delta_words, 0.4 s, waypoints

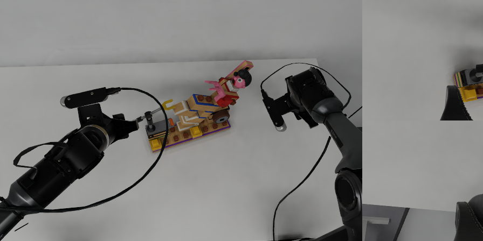R 333 728 386, 31 92 24, -35 -13 93, 26. L -156 611 283, 3 79 61, 98 -14 14, 39. Camera 853, 0 90 43, 100 -1 0

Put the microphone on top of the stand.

R left 49 up 49 near 28 tipaway 6 cw 6 tipleft 11 close 11 L left 36 up 25 near 37 tipaway 5 cw 10 tipright 4 open 11
